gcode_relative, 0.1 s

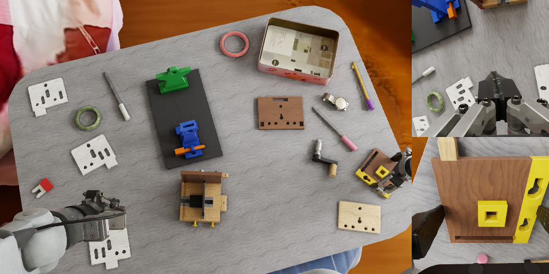R 297 -460 35, 21 14 -97, -56 83 0, 93. L 363 199 201, 33 -33 -89, -90 19 -40, 0. Camera 106 63 1254, 31 -9 -95, -26 -97 0

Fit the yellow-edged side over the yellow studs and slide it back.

T1 G91 G1 X-1.2 Y0.3 Z8.5 A0.0 B0.0 C0.0 S52.2
T2 G91 G1 X3.3 Y-10.0 Z2.5 A-1.1 B3.1 C1.5 S24.0
